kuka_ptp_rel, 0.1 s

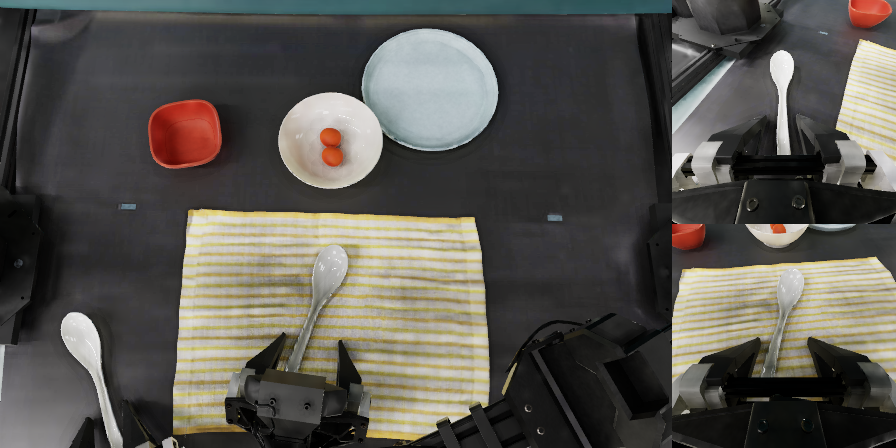R joints 26 69 -55 -46 108 121, -94 38 17, 81 -10 -57, -12 -99 0, 61. L joints -51 41 6 13 105 -170, -173 268 14, 81 38 -46, 43 -90 1, 39. Camera -134 5 689, 28 1 -96, 2 -100 0

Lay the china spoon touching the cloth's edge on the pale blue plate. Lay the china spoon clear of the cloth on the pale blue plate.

R: PTP_REL {A1 -0.02, A2 0.27, A3 -0.37, A4 -0.15, A5 0.24, A6 -0.05}
R: GRIP(20.6)
L: GRIP(0.0)
